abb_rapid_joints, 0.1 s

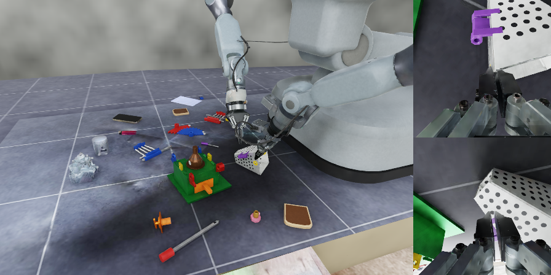R joints -14 44 -86 100 -139 19 -3, 239 -53 82, 9 49 -87, -98 19 1, 5. L joints 44 -42 52 -103 -35 34 -5, 220 52 70, 16 -41 -90, -90 -43 4, 3. Camera 642 747 584, -28 -83 -48, -95 31 0
T_ROB_R: MoveAbsJ [-14.5,44.3,-85.7,100.1,-138.8,18.8,-3.5], vmax, fine, tool0;
T_ROB_R: g_MoveTo 5.1;
T_ROB_L: MoveAbsJ [44.3,-42.2,52.5,-102.6,-34.6,34.1,-4.7], vmax, fine, tool0;
T_ROB_L: g_MoveTo 3.0;

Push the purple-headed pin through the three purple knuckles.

T_ROB_R: MoveAbsJ [-14.6,43.0,-82.8,100.2,-131.0,21.5,-3.0], vmax, fine, tool0;
T_ROB_R: g_MoveTo 29.0;
T_ROB_L: g_MoveTo 0.0;
